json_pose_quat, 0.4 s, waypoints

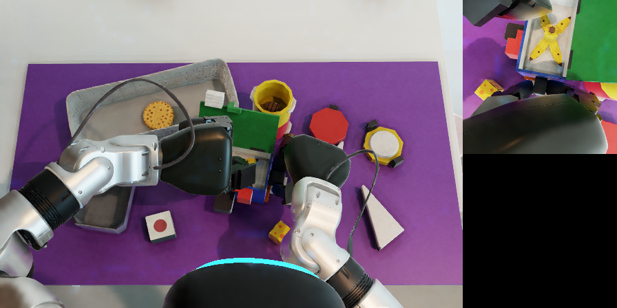R 302 -30 37, -1 50 -87, 100 5 1, 16, tips -30 73 133, -27 95 125, -56 41 57. L 302 56 104, 49 -15 -86, -21 -98 5, 30, tips 3 64 132, 5 101 135, 44 42 57. Camera 13 6 855, 37 4 -93, 8 -100 -1
{"right": {"position": [0.302, -0.030, 0.037], "rotation": [0.183, -0.666, -0.700, -0.184], "gripper": 0.016, "thumb": [-0.030, 0.073, 0.133], "index": [-0.027, 0.095, 0.125], "middle": [-0.056, 0.041, 0.057]}, "left": {"position": [0.302, 0.056, 0.104], "rotation": [0.054, 0.959, -0.094, 0.262], "gripper": 0.030, "thumb": [0.003, 0.064, 0.132], "index": [0.005, 0.101, 0.135], "middle": [0.044, 0.042, 0.057]}}

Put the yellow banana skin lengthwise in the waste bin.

{"right": {"position": [0.303, -0.031, 0.038], "rotation": [0.183, -0.665, -0.700, -0.184], "gripper": 0.000, "index": [-0.028, 0.095, 0.125]}, "left": {"position": [0.312, 0.039, 0.067], "rotation": [0.047, 0.961, -0.090, 0.259], "gripper": 0.037, "index": [0.005, 0.100, 0.134]}}
